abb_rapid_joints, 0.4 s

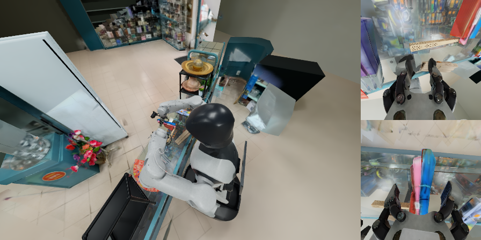R joints 19 -56 -25 -65 21 24 66, 564 -262 40, 17 1 -98, 8 -100 0, 112. L joints 144 83 -146 -89 -90 35 -26, 404 -72 84, 6 -34 -94, -2 -94 34, 36. Camera 84 307 1041, 25 -54 -80, -91 -41 -1
T_ROB_R: MoveAbsJ [19.3,-56.3,-25.4,-64.8,20.6,23.7,66.5], vmax, fine, tool0;
T_ROB_R: g_MoveTo 112.5;
T_ROB_L: MoveAbsJ [144.2,82.5,-145.8,-88.6,-90.4,35.1,-25.6], vmax, fine, tool0;
T_ROB_L: g_MoveTo 36.2;

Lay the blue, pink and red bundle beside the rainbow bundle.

T_ROB_R: MoveAbsJ [17.7,-56.3,-25.4,-64.4,21.0,23.6,65.0], vmax, fine, tool0;
T_ROB_R: g_MoveTo 111.8;
T_ROB_L: g_MoveTo 36.4;
